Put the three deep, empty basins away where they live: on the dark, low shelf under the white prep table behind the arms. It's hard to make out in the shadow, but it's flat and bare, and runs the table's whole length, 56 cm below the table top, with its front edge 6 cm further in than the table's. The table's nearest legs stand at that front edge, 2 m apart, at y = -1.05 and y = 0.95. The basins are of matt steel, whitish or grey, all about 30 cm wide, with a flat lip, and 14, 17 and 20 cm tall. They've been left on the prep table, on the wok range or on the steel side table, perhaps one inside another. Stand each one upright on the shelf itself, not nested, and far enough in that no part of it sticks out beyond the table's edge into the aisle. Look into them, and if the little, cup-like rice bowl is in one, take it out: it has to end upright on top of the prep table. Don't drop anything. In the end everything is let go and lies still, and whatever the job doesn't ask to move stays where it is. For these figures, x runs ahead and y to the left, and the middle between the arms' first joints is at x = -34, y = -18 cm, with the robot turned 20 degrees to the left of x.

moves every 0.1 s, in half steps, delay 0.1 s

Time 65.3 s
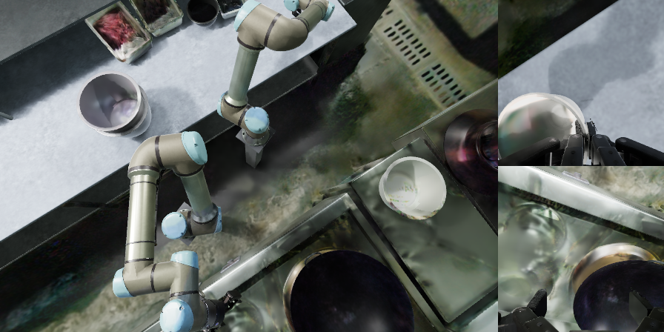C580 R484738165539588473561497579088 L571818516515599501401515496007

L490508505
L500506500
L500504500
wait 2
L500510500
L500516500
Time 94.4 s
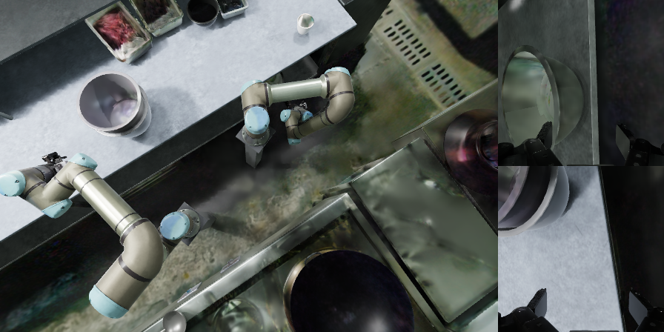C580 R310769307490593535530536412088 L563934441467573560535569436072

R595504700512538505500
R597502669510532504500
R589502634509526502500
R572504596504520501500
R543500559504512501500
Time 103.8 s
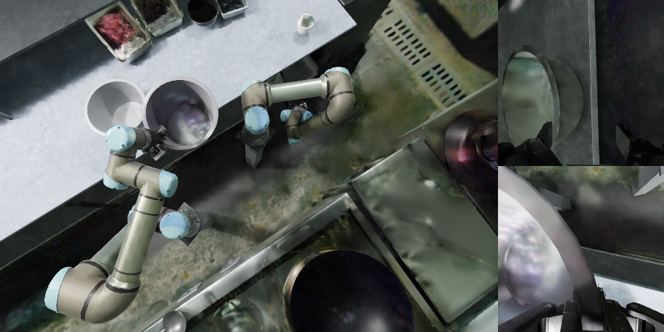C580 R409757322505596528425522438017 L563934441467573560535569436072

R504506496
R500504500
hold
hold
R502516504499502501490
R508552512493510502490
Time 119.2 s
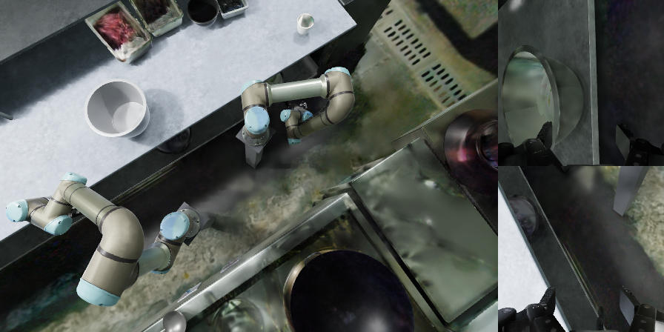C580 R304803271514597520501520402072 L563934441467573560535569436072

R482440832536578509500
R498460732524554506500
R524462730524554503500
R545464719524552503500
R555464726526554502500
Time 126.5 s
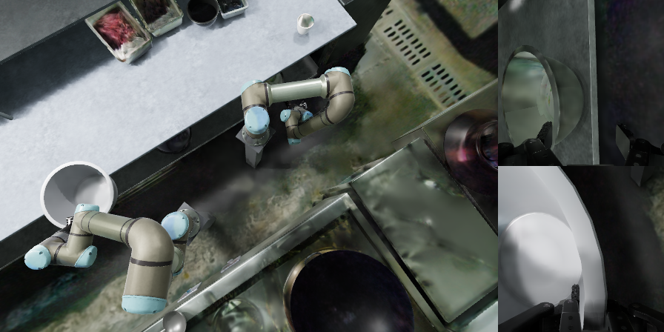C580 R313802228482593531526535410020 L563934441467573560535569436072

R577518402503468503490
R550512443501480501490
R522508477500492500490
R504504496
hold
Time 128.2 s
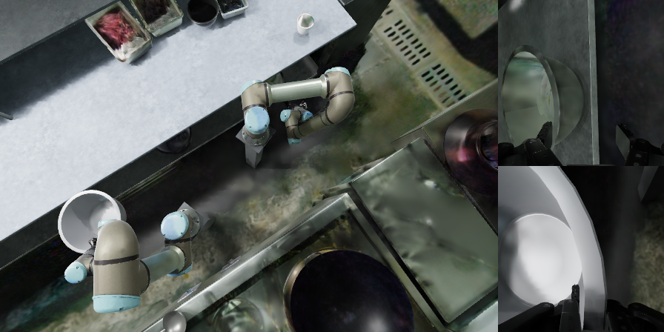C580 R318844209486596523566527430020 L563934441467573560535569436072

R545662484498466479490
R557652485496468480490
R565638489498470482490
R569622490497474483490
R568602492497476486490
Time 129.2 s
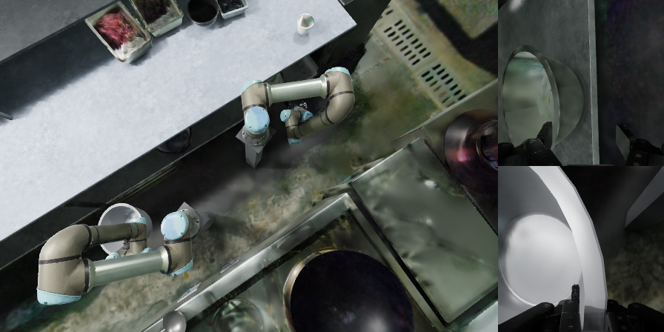C580 R340890205499599516590508457020 L563934441467573560535569436072

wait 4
R493504505
R468518520499504501490
R434536548494506503490
R403556579493508505490
R384572613492508506490
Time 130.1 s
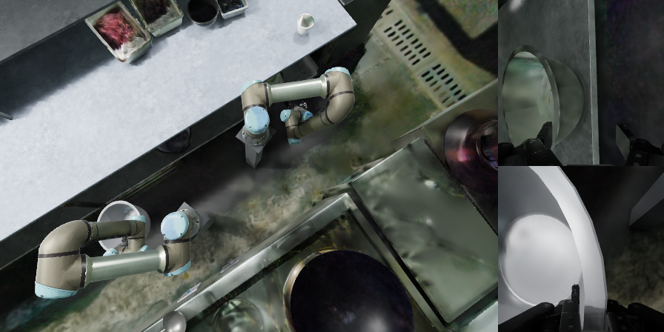C580 R330895212498599514589508455020 L563934441467573560535569436072

R377588648492510509490
R384598684490512510490
R401606713493512513490
R423610736496512513490
R454612747501512514490
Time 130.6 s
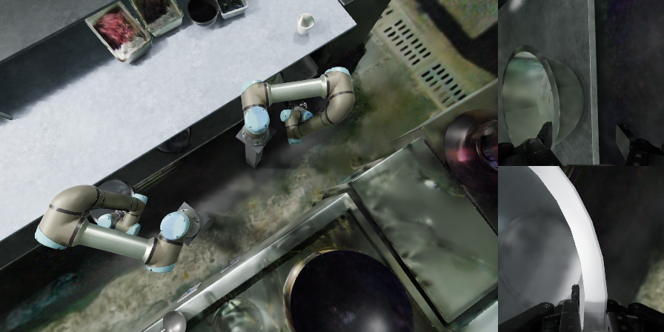C580 R305918255491599509584513447020 L563934441467573560535569436072

R485610745501512514490
R516602730503510514490
R533592708506508511490
R545576670507508510490
R543558627505506507490
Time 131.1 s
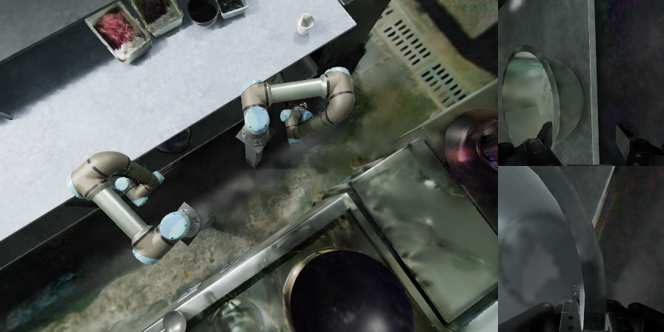C580 R307940306482597514577523441020 L563934441467573560535569436072

R533536577503504506490
R515516533
R505506507
hold
hold
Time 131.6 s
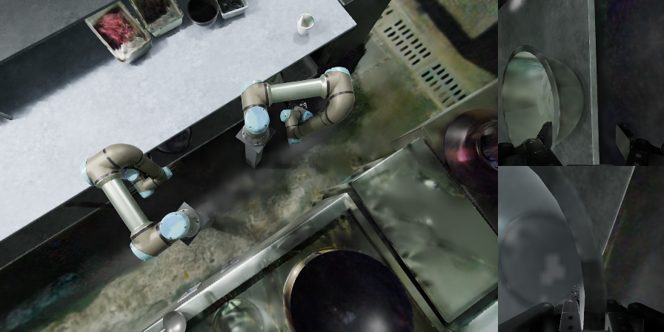C580 R311945315480597516576526440020 L563934441467573560535569436072

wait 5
R500506500
R500512500
R500516500
R500516500
R500516500
R500518500
R500512500500500500522
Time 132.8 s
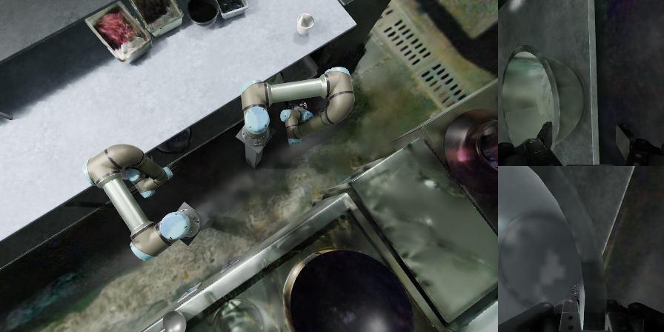C580 R311948315480597516576526440020 L563934441467573560535569436072

R500504500500500500522
R500498500500500500522
R500500500499500499514
hold
hold
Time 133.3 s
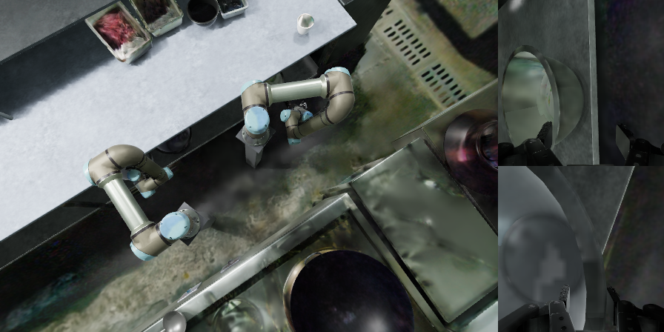C580 R311949315480597515576525440042 L563934441467573560535569436072

hold
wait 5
R500490500507500507509
R500482500512500514509
R501476496515500519518
R504478496513500518510
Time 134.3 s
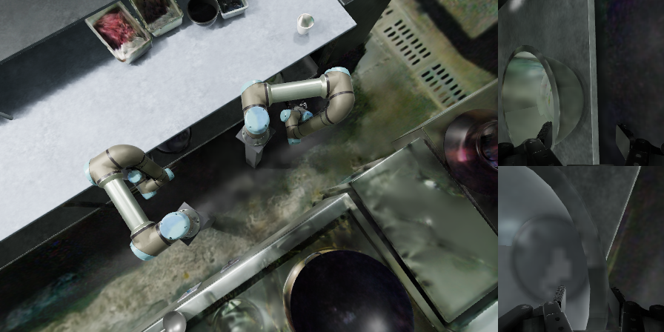C580 R310946316474594521574534442051 L563934441467573560535569436072

R504478496513500518519
R503480497513500518510
R507480493512500517511
R510480490510500515500
R515478487509500514500
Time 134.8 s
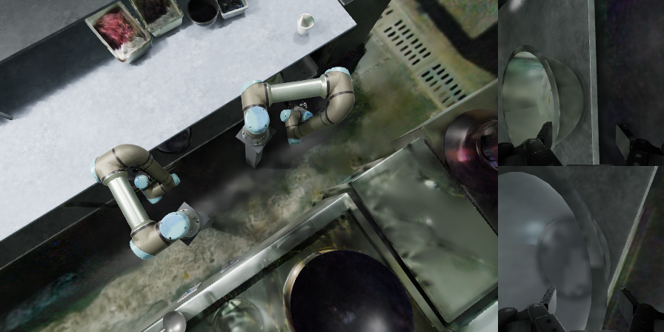C580 R311940315461587531568550446072 L563934441467573560535569436072

R514478488509500514500
R515478487510500512500
R514480488510500512500
R515480487510500512500
R514480488509500514500
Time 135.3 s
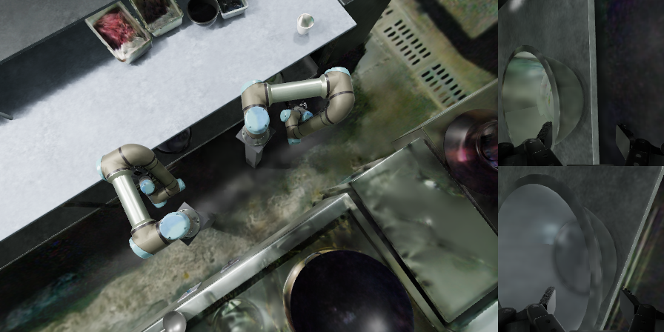C580 R313935313452579538562561451072 L563934441467573560535569436072

R510488490506500508500
R505496494
R503502497
R503502497
R503502497
R503502497
hold
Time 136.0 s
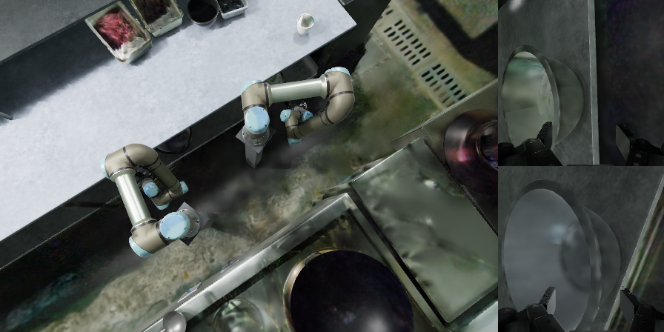C580 R315933312449576540560565453072 L563934441467573560535569436072

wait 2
R509498484
R533492449
R562480407
R576468385
R569460393
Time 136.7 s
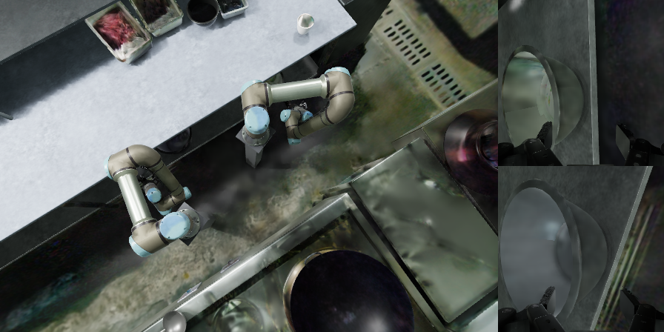C580 R324930298449576540560565453072 L563934441467573560535569436072

R548466425
R521482465
R505496491
hold
hold
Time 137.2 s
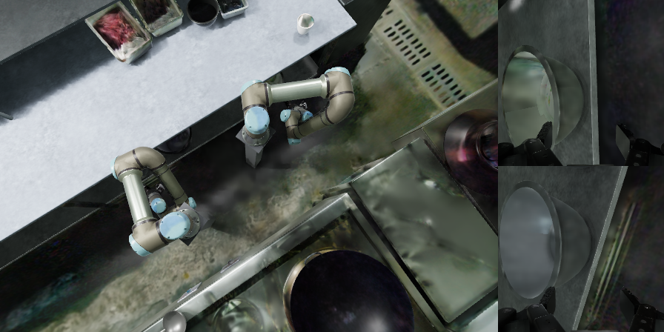C580 R330926289449576540560565453072 L563934441467573560535569436072

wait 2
R475490512500494500500
R429470527500484500500
R409458530501480501500
R440470518501488501500
R482490505
hold
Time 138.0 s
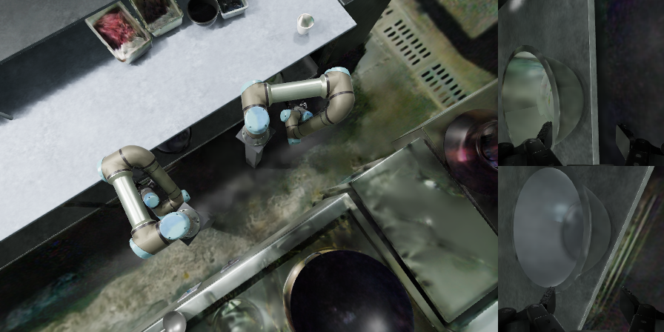C580 R318920293446576536563565458072 L563934441467573560535569436072

hold
hold
hold
hold
hold
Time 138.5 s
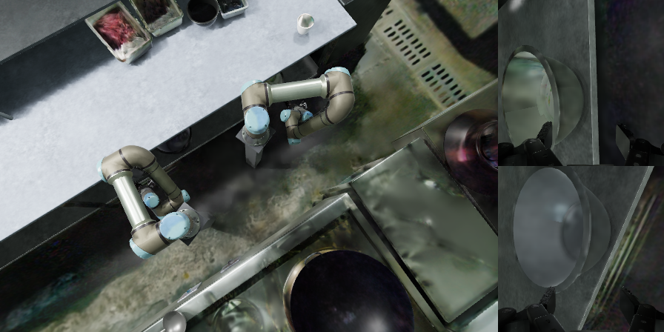C580 R318920293446576536563565458072 L563934441467573560535569436072

hold
hold
hold
hold
hold
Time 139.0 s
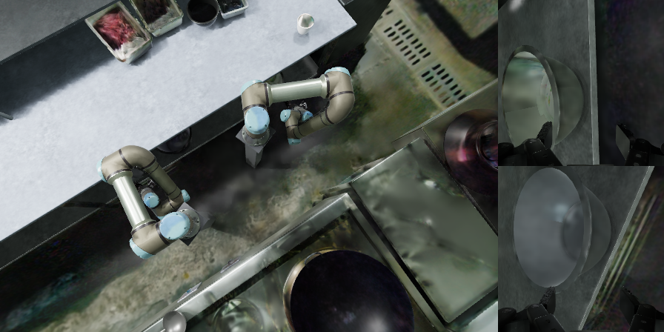C580 R318920293446576536563565458072 L563934441467573560535569436072

hold
hold
hold
hold
hold
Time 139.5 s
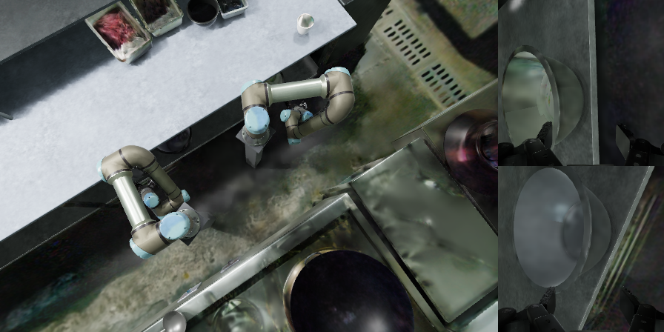C580 R318920293446576536563565458072 L563934441467573560535569436072

done
